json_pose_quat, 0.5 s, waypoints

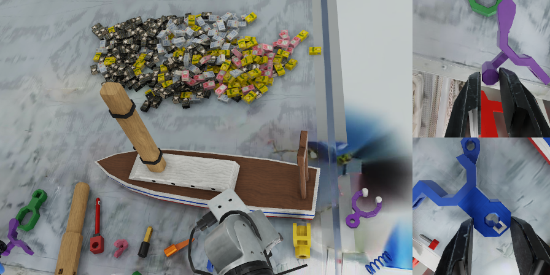R 231 -88 20, 20 17 -97, 62 -78 -1, 30. L 189 368 60, 31 5 -95, 18 -98 0, 14. Camera 0 -198 717, 53 25 -81, 14 -97 -21
{"right": {"position": [0.231, -0.088, 0.020], "rotation": [0.048, -0.936, -0.325, -0.123], "gripper": 0.030}, "left": {"position": [0.189, 0.368, 0.060], "rotation": [0.012, -0.984, -0.088, -0.157], "gripper": 0.014}}

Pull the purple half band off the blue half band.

{"right": {"position": [0.230, -0.087, 0.020], "rotation": [0.047, -0.937, -0.325, -0.121], "gripper": 0.000}, "left": {"position": [0.199, 0.368, 0.044], "rotation": [-0.006, -0.985, 0.078, -0.157], "gripper": 0.000}}
